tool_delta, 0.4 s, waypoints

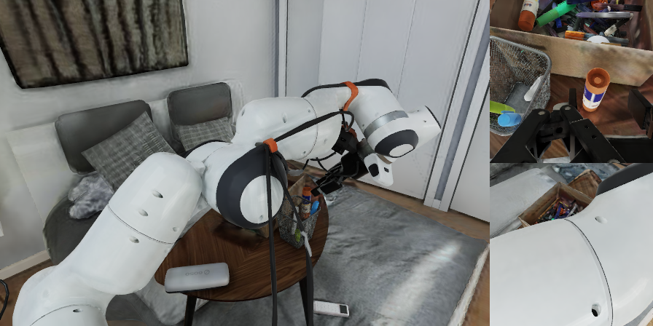R 194 471 732, -65 70 30, 44 3 90, 56. Camera 586, -2 46 89, 100 5 0

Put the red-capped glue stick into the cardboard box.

R489501551498499498499
